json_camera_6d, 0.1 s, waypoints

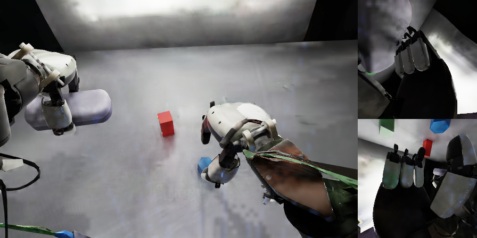R 56 71 447, -46 50 73, 0 83 -56, 53, tips 16 106 82, 17 28 89, 22 76 16, 40 75 8, 57 72 -1. L -221 -13 467, 42 49 77, -11 -81 58, 65, tips 31 -114 76, 33 -21 79, 18 -74 12, 32 -73 -2, 46 -74 -15. Camera 483, -5 -57 -82
{"right": {"position": [0.056, 0.071, 0.447], "rotation": [0.890, 0.256, 0.377, 0.002, 0.825, -0.565], "gripper": 0.053, "thumb": [0.016, 0.106, 0.082], "index": [0.017, 0.028, 0.089], "middle": [0.022, 0.076, 0.016], "ring": [0.040, 0.075, 0.008], "little": [0.057, 0.072, -0.001]}, "left": {"position": [-0.221, -0.013, 0.467], "rotation": [-0.901, 0.328, 0.284, -0.112, -0.809, 0.577], "gripper": 0.065, "thumb": [0.031, -0.114, 0.076], "index": [0.033, -0.021, 0.079], "middle": [0.018, -0.074, 0.012], "ring": [0.032, -0.073, -0.002], "little": [0.046, -0.074, -0.015]}}

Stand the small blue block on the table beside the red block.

{"right": {"position": [0.055, 0.077, 0.452], "rotation": [0.889, 0.256, 0.379, 0.001, 0.827, -0.562], "gripper": 0.060, "thumb": [0.016, 0.105, 0.082], "index": [0.017, 0.029, 0.088], "middle": [0.022, 0.076, 0.016], "ring": [0.040, 0.075, 0.008], "little": [0.057, 0.072, -0.001]}, "left": {"position": [-0.221, -0.013, 0.468], "rotation": [-0.903, 0.323, 0.284, -0.109, -0.811, 0.575], "gripper": 0.022, "thumb": [0.031, -0.114, 0.076], "index": [0.033, -0.021, 0.079], "middle": [0.018, -0.074, 0.012], "ring": [0.032, -0.073, -0.002], "little": [0.046, -0.074, -0.015]}}
